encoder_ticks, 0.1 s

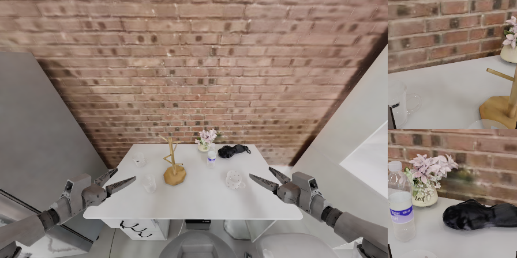R joints -103 -9 36 -138 20 -21 36, 402 -330 220, 88 29 -37, 31 -95 0, 119. L joints 99 15 -44 -127 -24 18 -47, 399 381 220, 86 -35 -37, -37 -93 0, 119. Base. Camera 51 26 721, 84 -1 -54, -1 -100 0
877,1944,2460,478,2281,1813,2462,119,3169,2216,1547,603,1773,2254,1508,119,0,0,2048

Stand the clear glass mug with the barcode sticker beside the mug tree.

877,1944,2460,478,2281,1813,2462,119,3169,2216,1547,603,1773,2254,1508,119,9,-2,2048
